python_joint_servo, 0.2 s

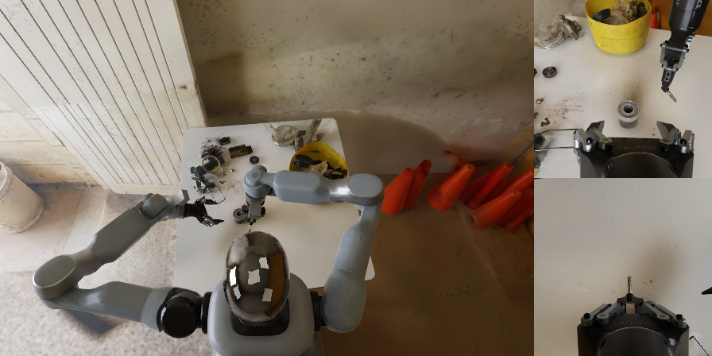R joints 38 69 -72 98 6 10 -73, 401 54 103, -3 15 -99, 9 99 14, 12. L joints 122 12 -77 -111 -63 18 35, 436 181 130, 27 -66 -70, -92 -38 0, 85. Camera -161 -33 1328, 53 1 -84, -1 -100 -2
right.servo_j([0.670, 1.203, -1.250, 1.705, 0.106, 0.175, -1.269])
right.gripper.move(0.012)
left.servo_j([2.128, 0.216, -1.344, -1.934, -1.099, 0.318, 0.620])
left.gripper.move(0.085)

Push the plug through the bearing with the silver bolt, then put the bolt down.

right.servo_j([0.665, 1.204, -1.300, 1.608, 0.249, 0.232, -1.274])
right.gripper.move(0.000)
left.servo_j([2.160, 0.257, -1.339, -1.923, -1.121, 0.295, 0.580])
left.gripper.move(0.086)
